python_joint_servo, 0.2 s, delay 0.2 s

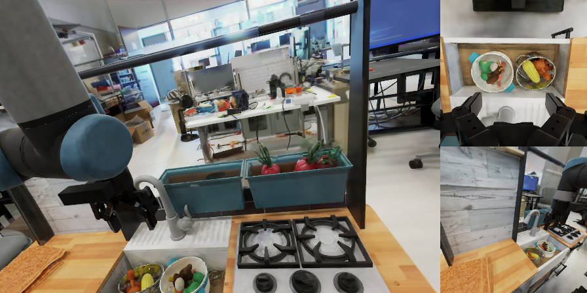R joints -193 -3 87 -175 -90 165, 580 6 313, 0 -1 -100, -3 100 -1, 85. Camera 246 -323 625, 90 23 -38, 17 -96 -21
arm.servo_j([-3.363, -0.046, 1.523, -3.050, -1.575, 2.887])
arm.gripper.move(0.085)

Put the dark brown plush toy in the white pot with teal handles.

finish()
